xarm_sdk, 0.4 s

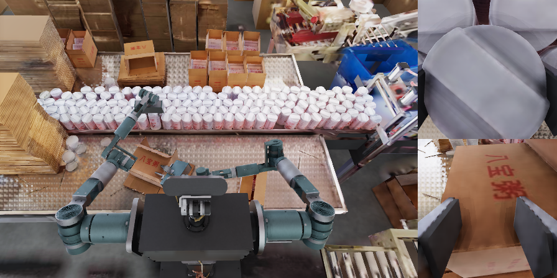R 364 202 165, 46 79 -41, 87 -50 0, 40. L 741 276 164, 29 0 -96, 0 -100 0, 62. Camera -179 -14 1314, 54 -3 -84, -2 -100 2
right.set_servo_cartesian([364.3, 202.0, 165.3, 179.9, -65.9, 60.2])
right.set_gripper_position(426)
left.set_servo_cartesian([741.0, 276.4, 163.5, 180.0, -16.9, -0.1])
left.set_gripper_position(658)

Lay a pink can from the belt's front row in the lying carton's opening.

right.set_servo_cartesian([363.6, 200.6, 162.5, 180.5, -64.7, 59.2])
right.set_gripper_position(425)
left.set_servo_cartesian([740.1, 276.7, 192.2, 180.0, -17.5, 0.0])
left.set_gripper_position(221)
